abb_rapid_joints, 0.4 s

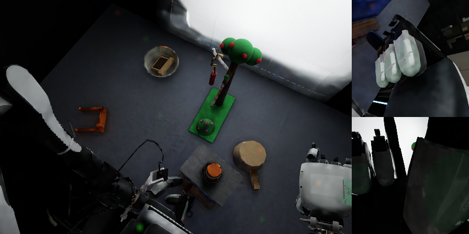R joints -45 -35 28 -141 -59 58, 408 -222 198, 42 22 -88, -84 -28 -47, 90, tips 30 129 74, 31 13 82, 22 75 8, 38 73 -4, 53 71 -16. L joints 67 -73 44 38 -42 149, 239 14 48, 61 -28 -74, -42 -91 -1, 43, tips 26 -107 80, 26 -39 83, 19 -74 16, 36 -73 4, 52 -73 -8. Camera 186 16 740, 32 19 -93, 51 -86 0
T_ROB_R: MoveAbsJ [-45.1,-34.7,27.6,-141.4,-59.4,57.7], vmax, fine, tool0;
T_ROB_R: g_MoveTo 90.0;
T_ROB_R: Set_thumb [29.6,129.5,73.9];
T_ROB_R: Set_index [30.8,13.4,82.5];
T_ROB_R: Set_middle [21.8,75.0,8.3];
T_ROB_R: Set_ring [38.1,72.7,-4.4];
T_ROB_R: Set_little [53.3,70.7,-16.2];
T_ROB_L: MoveAbsJ [66.7,-72.7,44.4,37.7,-42.3,148.8], vmax, fine, tool0;
T_ROB_L: g_MoveTo 42.8;
T_ROB_L: Set_thumb [26.0,-107.2,80.1];
T_ROB_L: Set_index [25.7,-38.6,82.6];
T_ROB_L: Set_middle [19.0,-73.7,16.0];
T_ROB_L: Set_ring [35.6,-73.4,4.3];
T_ROB_L: Set_little [51.6,-73.2,-7.5];

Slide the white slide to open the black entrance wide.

T_ROB_R: g_MoveTo 94.9;
T_ROB_R: Set_thumb [29.7,128.9,73.9];
T_ROB_R: Set_index [30.9,14.2,82.5];
T_ROB_L: MoveAbsJ [66.6,-76.8,49.9,38.8,-42.6,147.1], vmax, fine, tool0;
T_ROB_L: g_MoveTo 8.9;
T_ROB_L: Set_thumb [27.7,-95.6,77.7];
T_ROB_L: Set_index [26.1,-49.2,79.5];
